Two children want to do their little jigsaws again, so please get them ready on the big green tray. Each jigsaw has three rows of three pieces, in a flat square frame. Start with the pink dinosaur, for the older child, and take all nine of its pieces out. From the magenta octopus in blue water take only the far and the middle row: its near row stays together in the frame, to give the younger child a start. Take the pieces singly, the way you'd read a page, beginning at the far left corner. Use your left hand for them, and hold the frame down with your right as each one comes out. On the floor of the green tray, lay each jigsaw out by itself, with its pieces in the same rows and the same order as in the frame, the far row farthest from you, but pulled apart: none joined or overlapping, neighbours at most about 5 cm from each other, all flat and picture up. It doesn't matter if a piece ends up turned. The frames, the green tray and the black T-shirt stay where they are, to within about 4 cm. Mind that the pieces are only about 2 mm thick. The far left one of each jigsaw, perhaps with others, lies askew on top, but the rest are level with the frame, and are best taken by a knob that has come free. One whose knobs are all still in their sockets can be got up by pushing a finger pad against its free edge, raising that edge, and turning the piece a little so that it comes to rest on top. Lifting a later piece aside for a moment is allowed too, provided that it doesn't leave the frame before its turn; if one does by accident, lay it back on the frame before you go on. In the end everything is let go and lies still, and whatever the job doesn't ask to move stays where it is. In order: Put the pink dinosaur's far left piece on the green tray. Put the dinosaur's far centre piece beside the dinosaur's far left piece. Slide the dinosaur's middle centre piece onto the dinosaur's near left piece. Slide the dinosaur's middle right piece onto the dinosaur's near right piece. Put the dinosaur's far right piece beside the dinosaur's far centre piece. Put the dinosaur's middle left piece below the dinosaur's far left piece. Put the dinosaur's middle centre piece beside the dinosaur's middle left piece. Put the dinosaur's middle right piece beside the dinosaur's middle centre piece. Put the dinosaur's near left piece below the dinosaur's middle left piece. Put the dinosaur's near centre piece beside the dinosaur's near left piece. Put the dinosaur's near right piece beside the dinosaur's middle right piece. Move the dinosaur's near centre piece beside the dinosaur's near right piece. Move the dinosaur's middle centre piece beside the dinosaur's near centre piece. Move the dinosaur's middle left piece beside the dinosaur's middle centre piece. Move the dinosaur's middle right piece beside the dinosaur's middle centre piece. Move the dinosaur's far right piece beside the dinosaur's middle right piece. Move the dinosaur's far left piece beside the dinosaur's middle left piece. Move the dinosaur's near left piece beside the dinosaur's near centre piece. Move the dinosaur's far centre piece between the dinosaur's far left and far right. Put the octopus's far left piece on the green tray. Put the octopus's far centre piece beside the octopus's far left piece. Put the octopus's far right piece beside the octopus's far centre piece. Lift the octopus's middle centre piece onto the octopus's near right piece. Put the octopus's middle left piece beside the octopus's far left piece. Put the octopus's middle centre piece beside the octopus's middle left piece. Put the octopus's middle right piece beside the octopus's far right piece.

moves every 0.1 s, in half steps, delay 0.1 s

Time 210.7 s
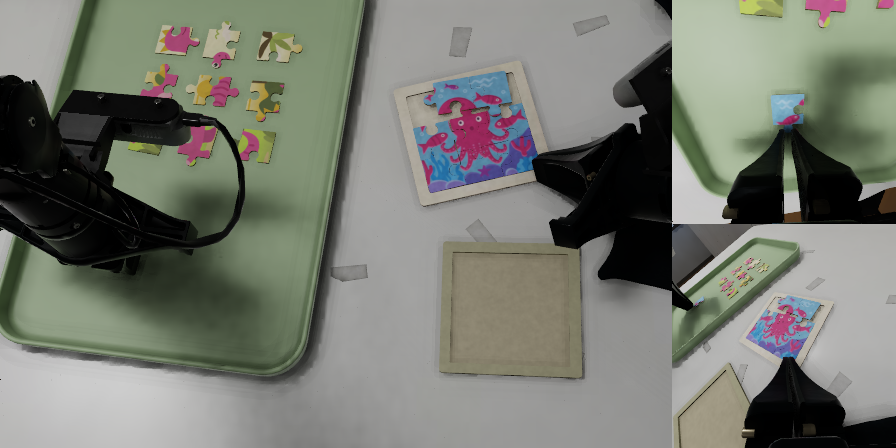C567 R515669327428556541565537566000 L429670311502600499598497480010

R504508496 L500500500500500500505
R504508496
R504508496
R504508496
R504508496 L506482504502514502500
R504508496 L514466509502528502500
R504508496 L544450532504552502500
R504508496 L573438552504572502500
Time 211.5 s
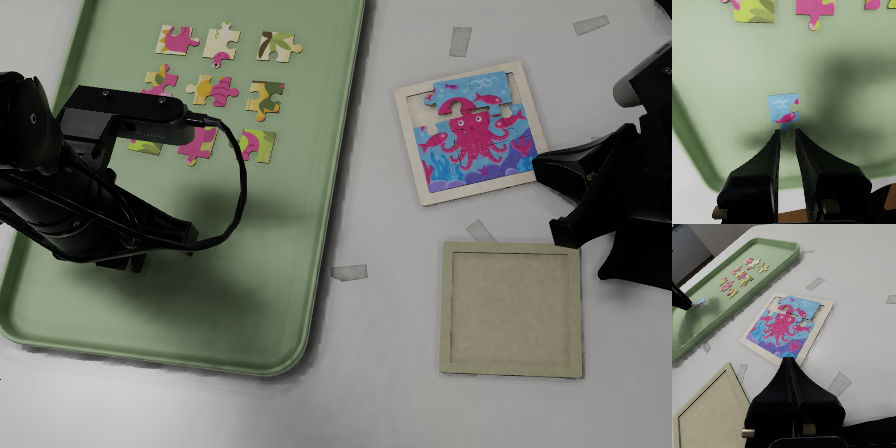C567 R515669327428556541565537566000 L432667313502600499595498469015

R504508496 L610442577506582502500
R504508496 L633452588506584502500
R504508496 L645472589502584504500
R504508496 L646484587498584508500
R504508496 L648496585496586508500
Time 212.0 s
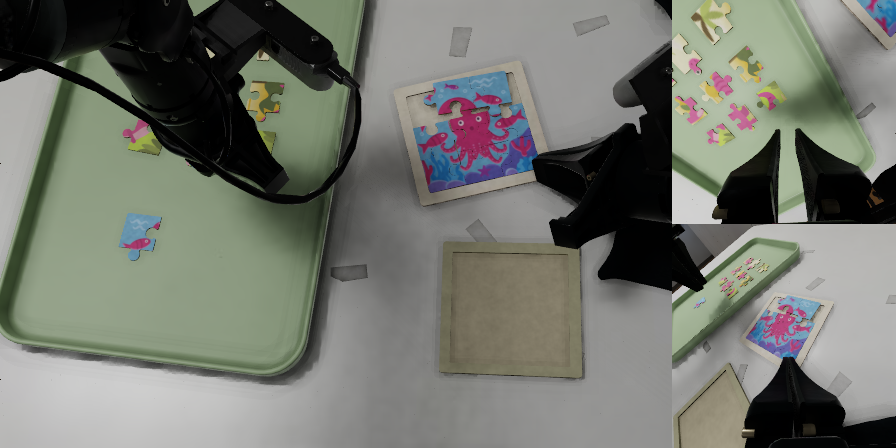C567 R515669327428556541565537566000 L459660333502600502563500422015

R504508496 L648502583494586508500
R504508496 L631510566494576508500
R504506496 L613514550494566506500
R504508496 L579516528500546504500
R504508496 L555516515504530502500
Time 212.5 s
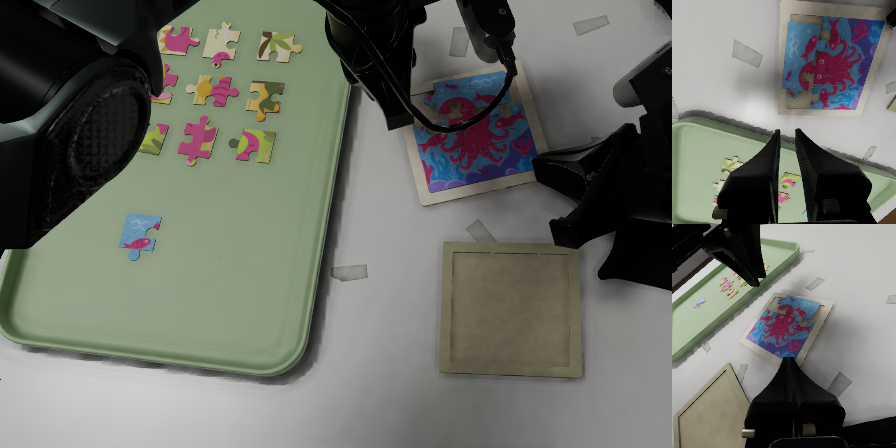C567 R515669327428556541565537566000 L486665347500600498518498402015

R504506496 L532512504508516498500
R504508496 L520508501510508496500
R504508496 L512500501510504496500
R504508496 L510492503508504498500
R504506496 L510484503506502498500
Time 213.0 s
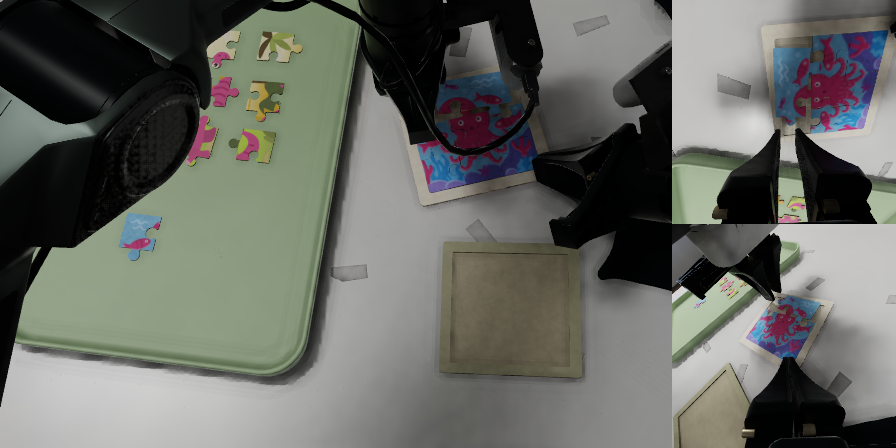C567 R515669327428556541565537566000 L489670347500600500513500401015

R504508496 L508480506506502498500
R504508496 L508480506506502498500
R504508496 L508480504506504498500
R504508496 L506484504
R504508496 L504492502
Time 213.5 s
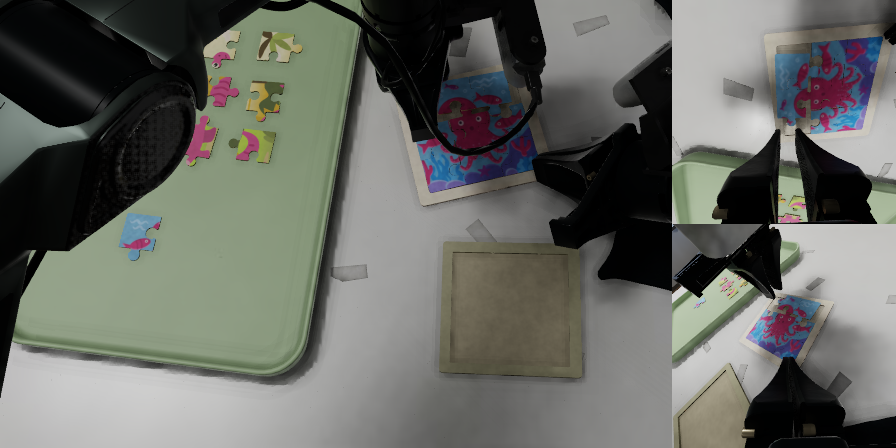C567 R515669327428556541565537566000 L490667347502600502512502401015

R504508496
R504508496
R504508496
R504506496
R504508496
R504508496 L500504496
R504508496 L502508494
R504508496 L502512492
R504508496 L502514494
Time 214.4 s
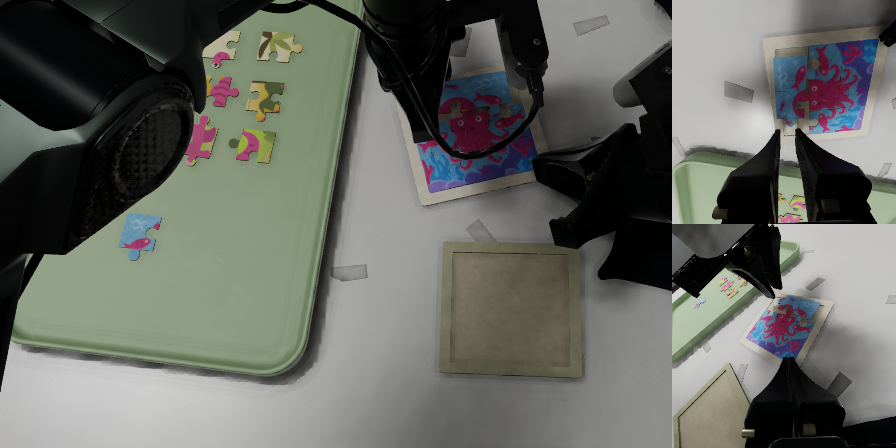C567 R515669327428556541565537566000 L490668347502600503511503401015

R504508496 L502514496
R504508496 L500516498
R504508496 L498522494498498502500
R504508496 L494528492494498504500
R504508496 L494526492494498504500
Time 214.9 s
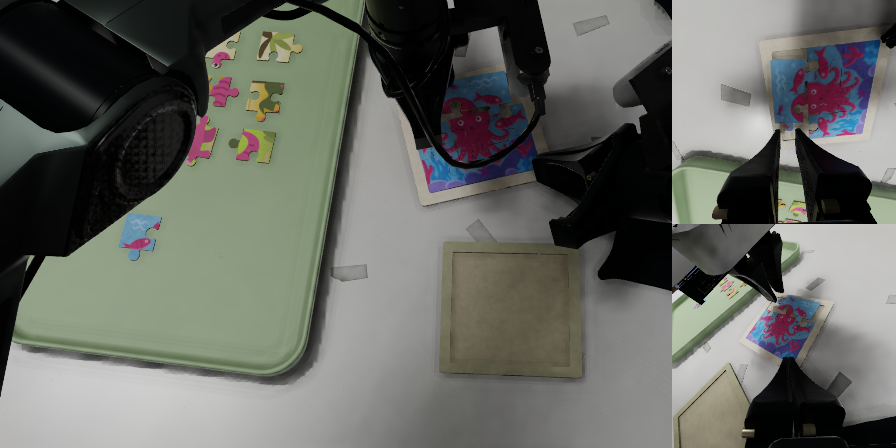C567 R515669327428556541565537566000 L490669346502600503510503401015

R504508496 L496522492496498504500
R504508496 L498514496496498502491
R504506496 L496514496496498502491
R504508496 L496514494
R504508496 L498514496
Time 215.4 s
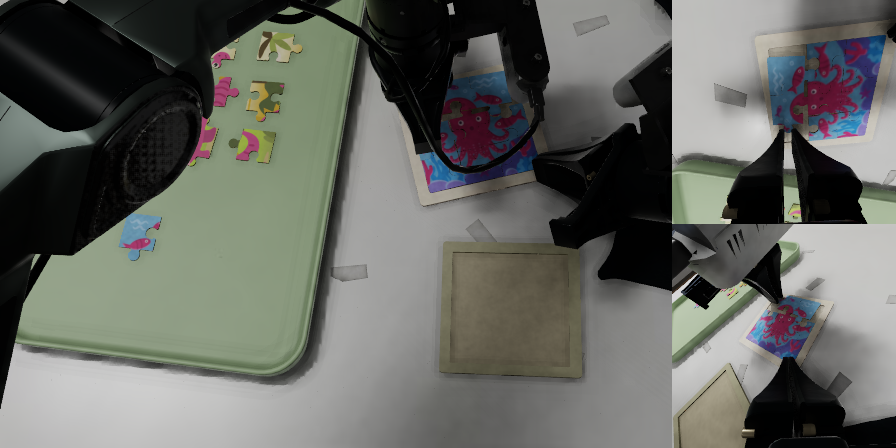C567 R515669327428556541565537566000 L490670346501600503510503401007

R504508496 L498512496
R504508496 L498512496
R504508496 L500500498498498500500
R504506496 L500486502500498500500
R504508496 L500476502
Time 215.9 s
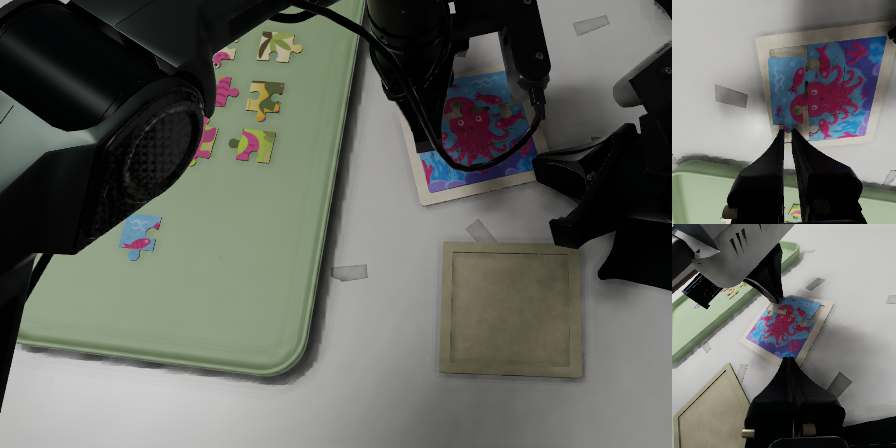C567 R515669327428556541565537566000 L490670346501600503510503401007

R504508496 L502468502
R504508496 L502468502
R504508496 L502472504
R504508496 L504474506
R504508496 L504474506
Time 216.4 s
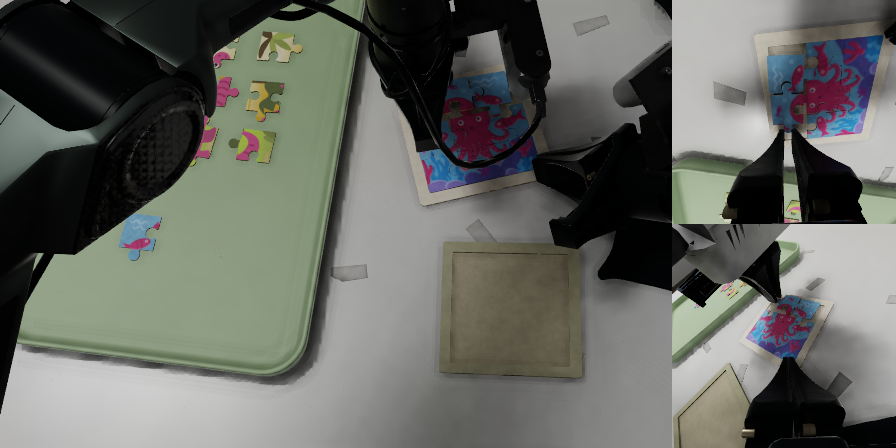C567 R515669327428556541565537566000 L490670346500600502511502401007

R504508496 L504474506
R504508496 L504476504
R504508496 L504478504
R504508496 L504484504
R504508496 L502490502
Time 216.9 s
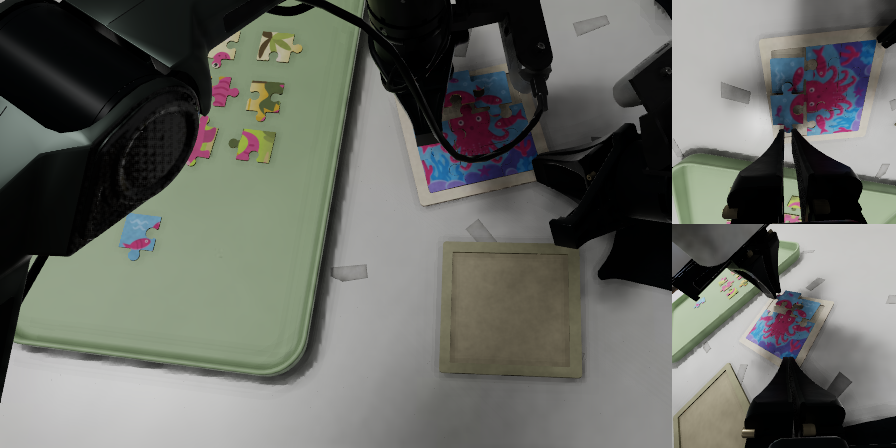C567 R515669327428556541565537566000 L490667347501600503511503401007

R504508496
R504506496
R504508496
R504508496
R504508496 L488490493500502500500
R504508496 L473480487500506500500
R504508496 L443472473500512500500
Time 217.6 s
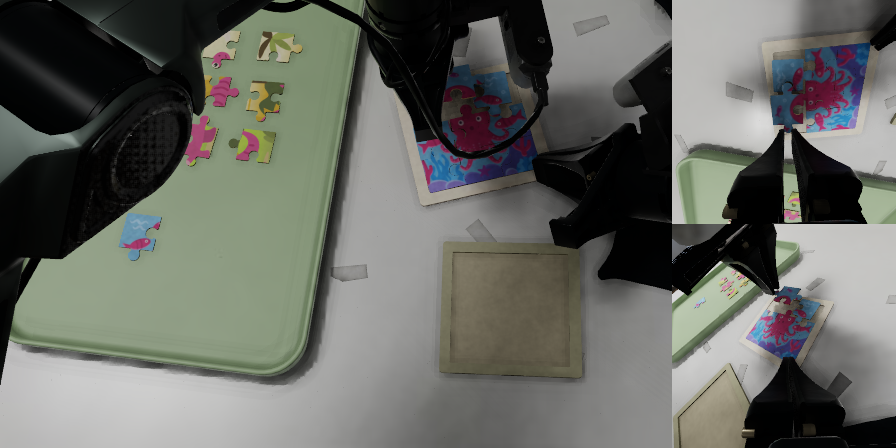C567 R515669327428556541565537566000 L490664345501600503511503401007

R504508496 L418472464500516500500
R504508496 L390480453502516498500
R504508496 L375486448502518498500
R504508496 L367498443502518498500
R504508496 L367506443502518498500
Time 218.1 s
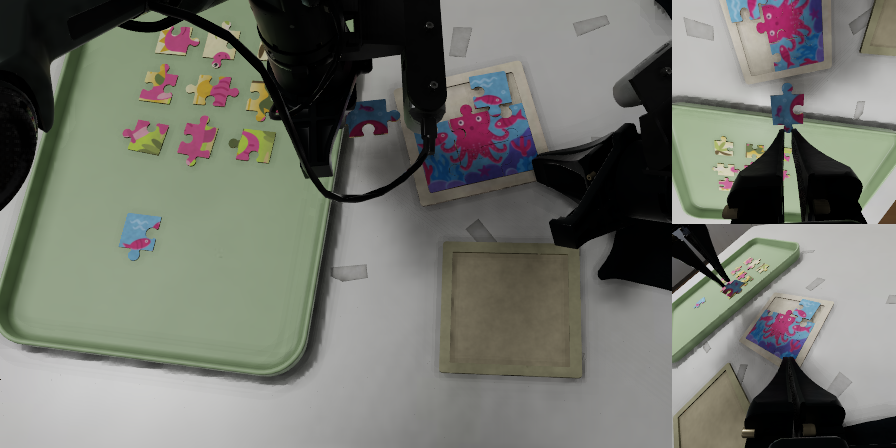C567 R515669327428556541565537566000 L467658334501600501499501400007

R504508496 L369518440502518498500
R504508496 L369526440502520498500
R504508496 L383540448502520498500
R504508496 L398550455502520498500
R504508496 L430550469504516498500
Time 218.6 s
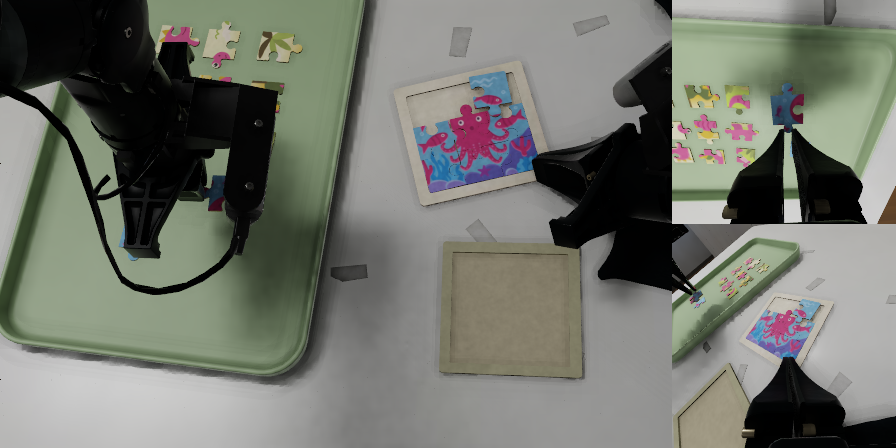C567 R515669327428556541565537566000 L441663322503600500487501401007

R504508496 L457546480504516498500
R504506496 L480538491502510498500
R504508496 L488534495500506500500
R504508496 L492526492
R504508496 L494520490
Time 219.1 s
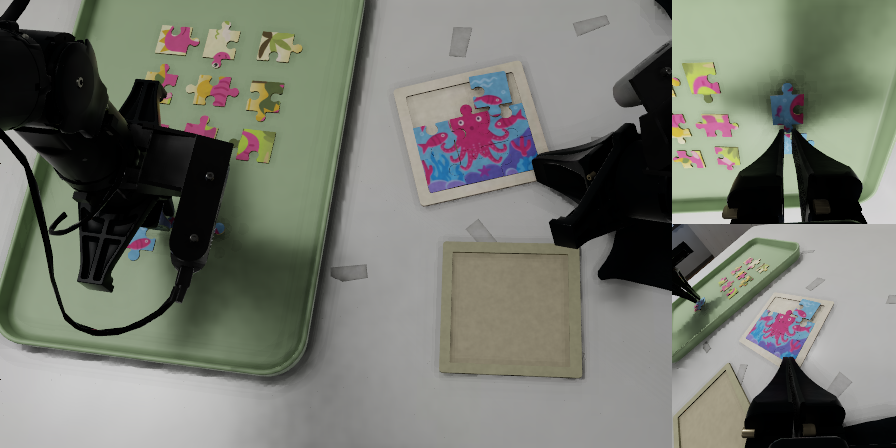C567 R515669327428556541565537566000 L437668321504600503480504402007

R504508496 L494516490
R504508496 L494516490
R504508496 L494516490
R504508496 L494514490
R504508496 L496512492
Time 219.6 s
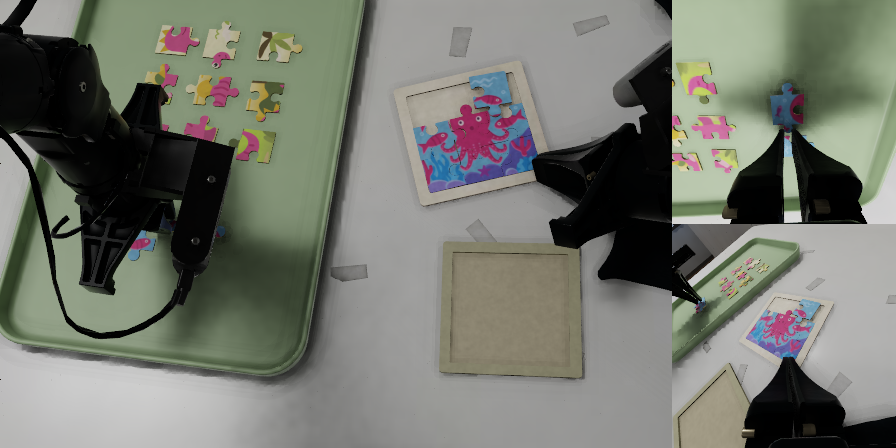C567 R515669327428556541565537566000 L437669320504600502480503402007

R504508496 L496506496
R504508496 L498504498
R504508496
R504508496
R504508496
R504508496
R504508496 L500500500500500500509
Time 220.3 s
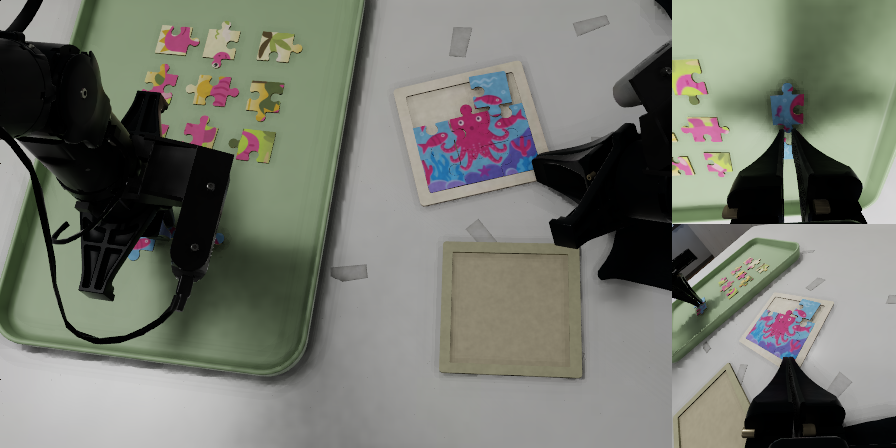C567 R515669327428556541565537566000 L436670319504600501480502402007

R504508496 L500500500500500500509
R504508496 L500500500500500500505
R504508496
R504508496
R504508496
R504508496 L506484502500484500500
R504508496 L512468505500466500500
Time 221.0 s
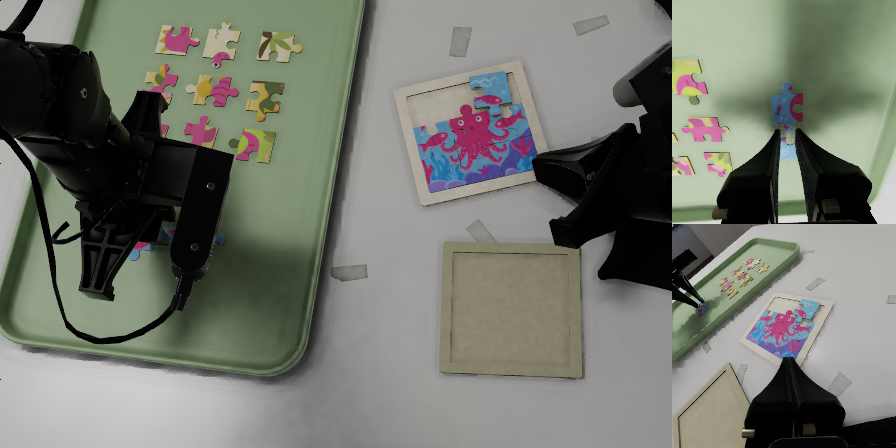C567 R515669327428556541565537566000 L436670319504600501481502402015

R504508496 L541452520498434500500
R504508496 L572440532498414500500
R504508496 L608442547498400500500
R504508496 L629450554498396500500
R504508496 L641466555496394500500
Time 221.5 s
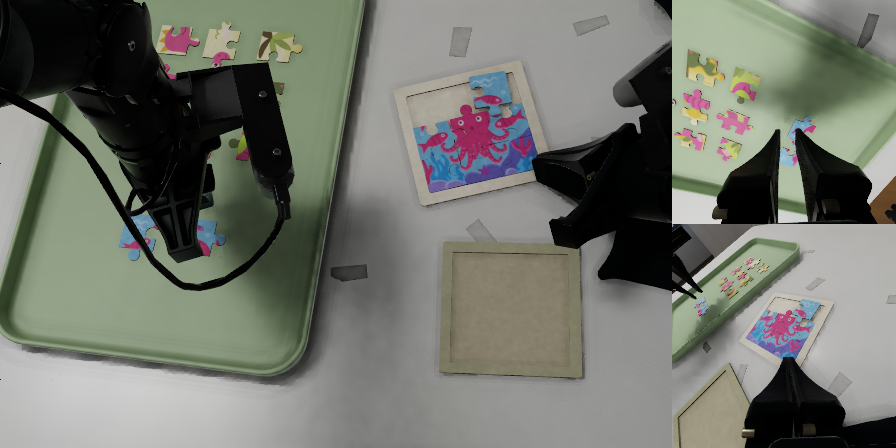C567 R515669327428556541565537566000 L451661326503600503537502407015

R504508496 L645478551494392500500
R504508496 L645486549492392504500
R504508496 L645490547492392506500
R504508496 L644498545493394510500
R504508496 L644504543493394510500
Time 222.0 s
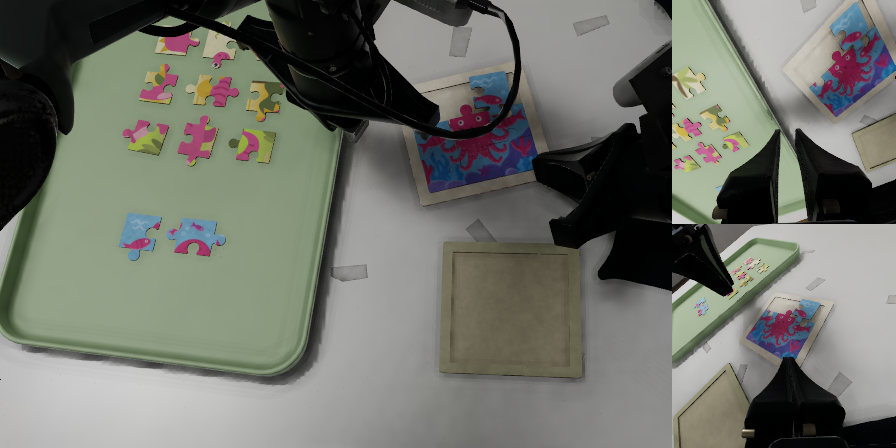C567 R515669327428556541565537566000 L483661337499600499591500458015

R504506496 L628510532496406506500
R504508496 L609512523500416502500
R504508496 L577512510502442500500
R504508496 L554510503502462500500
R504508496 L532506496504482498500
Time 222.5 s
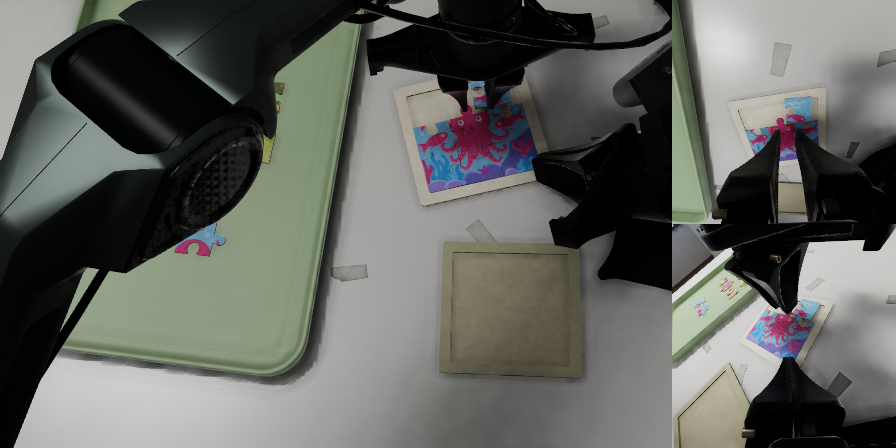C567 R515669327428556541565537566000 L504666341497600497600503509015

R504508496 L520504493504492496500
R504508496 L514498495504498496500
R504508496 L512492499
R504508496 L512484501
R504508496 L512484501
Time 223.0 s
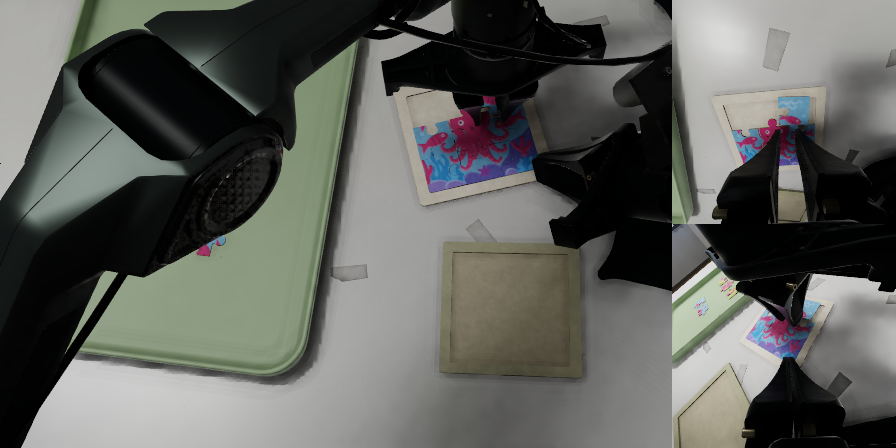C567 R515669327428556541565537566000 L504669340497600497599504511015

R504508496 L512484501
R504508496 L510484502
R504508496 L508486502
R504508496 L504490502
R504508496 L502494502
